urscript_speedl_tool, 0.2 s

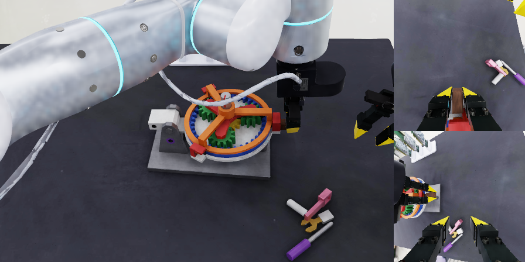R 287 531 447, -31 93 18, 93 33 -13, 39. L 171 588 530, 12 99 -2, -12 0 -99, 18. Camera 686, -2 75 66, 100 3 0

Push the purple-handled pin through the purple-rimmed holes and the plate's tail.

speedl(in_tool([-0.059, -0.030, 0.032, -0.18, -0.06, 0.24]), a=5) # right
rq_move(134) # right
speedl(in_tool([-0.005, -0.002, -0.082, 0.01, 0.31, -0.02]), a=5) # left
rq_move(255) # left
